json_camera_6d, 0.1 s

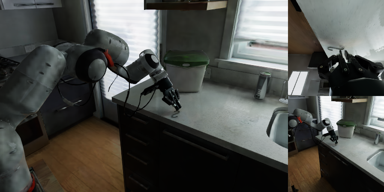R 181 59 1035, 51 86 -5, 63 -34 70, 18. Camera 544, -2 -90 -44
{"arm": {"position": [0.181, 0.059, 1.035], "rotation": [-0.583, 0.387, 0.715, 0.632, -0.338, 0.698], "gripper": 0.018}}

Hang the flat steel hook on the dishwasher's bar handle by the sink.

{"arm": {"position": [0.184, 0.065, 1.043], "rotation": [-0.580, 0.382, 0.720, 0.628, -0.353, 0.694], "gripper": 0.018}}
